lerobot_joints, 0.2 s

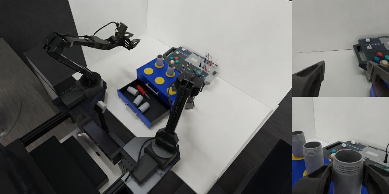R joints 12 18 53 -34 -74 9, 385 -89 205, 70 72 0, 72 -70 1, 38. L joints 2 -29 65 16 -21 -11, 352 286 286, 97 -5 -25, -7 -100 -7, 58. Camera -356 -521 1102, 43 43 -80, 71 -71 0
{"right_j1.pos": 11.9, "right_j2.pos": 18.3, "right_j3.pos": 53.5, "right_j4.pos": -33.8, "right_j5.pos": -74.4, "right_j6.pos": 8.6, "right_grip.pos": 57, "left_j1.pos": 1.5, "left_j2.pos": -29.5, "left_j3.pos": 64.5, "left_j4.pos": 16.0, "left_j5.pos": -21.3, "left_j6.pos": -10.8, "left_grip.pos": 87}

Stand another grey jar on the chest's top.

{"right_j1.pos": 11.2, "right_j2.pos": 20.6, "right_j3.pos": 52.9, "right_j4.pos": -34.2, "right_j5.pos": -75.9, "right_j6.pos": 7.8, "right_grip.pos": 0, "left_j1.pos": 1.8, "left_j2.pos": -29.2, "left_j3.pos": 64.2, "left_j4.pos": 15.7, "left_j5.pos": -21.5, "left_j6.pos": -10.6, "left_grip.pos": 89}
